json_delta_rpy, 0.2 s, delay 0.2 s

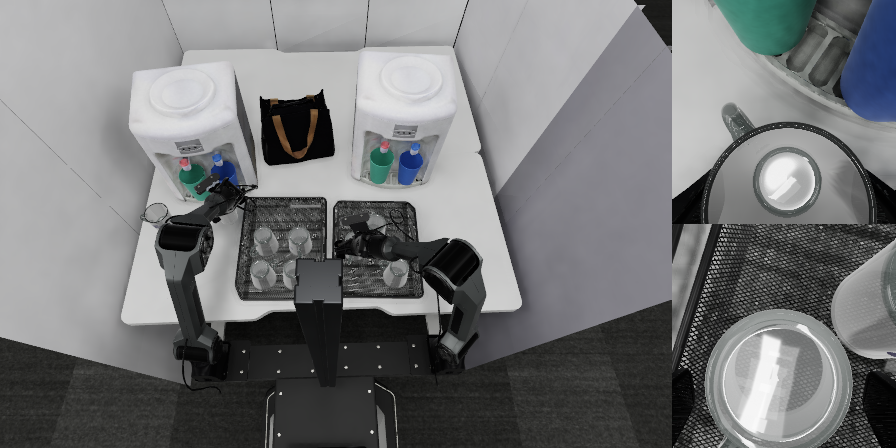R 309 -88 68, 42 9 -90, 20 -98 0, 89. L 449 325 68, 34 32 -88, 67 -74 0, 69. Camera -162 -4 1091, 47 -2 -88, -3 -100 1

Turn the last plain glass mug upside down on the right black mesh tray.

{"right": {"position": {"x": -0.1, "y": 1.0, "z": 39.7}, "rotation": {"roll": 7.3, "pitch": -3.2, "yaw": -2.1}, "grip": 0.93}, "left": {"position": {"x": -2.8, "y": -2.9, "z": 18.1}, "rotation": {"roll": 0.0, "pitch": -0.2, "yaw": -0.2}, "grip": 0.29}}
